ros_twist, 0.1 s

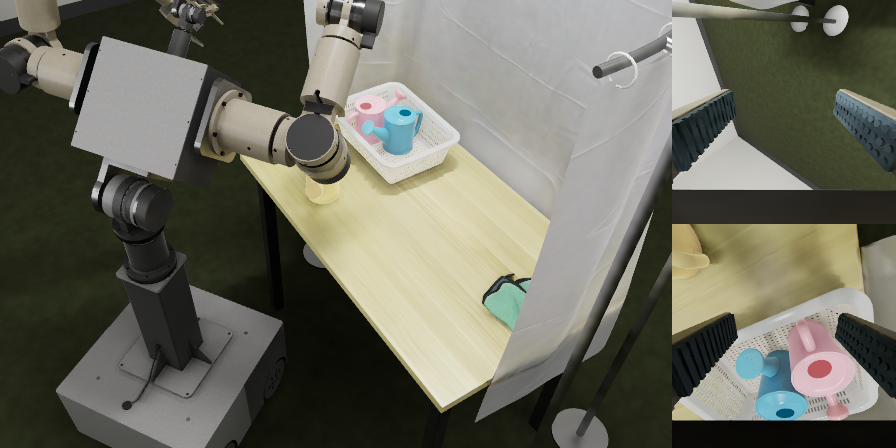R 621 -269 163, 6 -5 -100, 84 54 3, 75. L 600 128 314, 60 -18 -78, -65 47 -60, 75. Base. Camera -845 -939 1349, 63 29 -72, 42 -91 0

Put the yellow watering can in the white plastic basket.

right_twist: {linear: {x: -0.109, y: 0.018, z: -0.022}, angular: {x: 0.10, y: 0.06, z: -1.12}}
right_gripper: {position: 0.076}
left_twist: {linear: {x: 0.000, y: 0.000, z: 0.000}, angular: {x: 0.00, y: 0.00, z: 0.00}}
left_gripper: {position: 0.076}
cmd_vel: {linear: {x: 0.000, y: 0.000}, angular: {z: 0.00}}
